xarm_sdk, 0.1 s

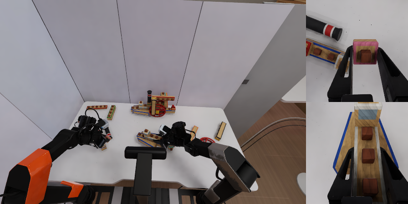R 266 -44 125, 34 77 -53, 91 -42 -2, 32. L 251 239 127, 42 -35 -84, -62 -79 2, 30. Camera -100 -13 808, 70 -1 -72, 3 -100 4
right.set_servo_cartesian([266.5, -44.2, 125.3, -177.5, -57.8, 63.4])
right.set_gripper_position(278)
left.set_servo_cartesian([251.4, 238.9, 127.0, 178.9, -33.2, -37.4])
left.set_gripper_position(267)

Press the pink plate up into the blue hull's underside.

right.set_servo_cartesian([269.4, -14.6, 115.0, -177.7, -59.0, 69.0])
right.set_gripper_position(4)
left.set_servo_cartesian([249.4, 262.7, 145.2, 179.9, -36.9, -32.5])
left.set_gripper_position(0)
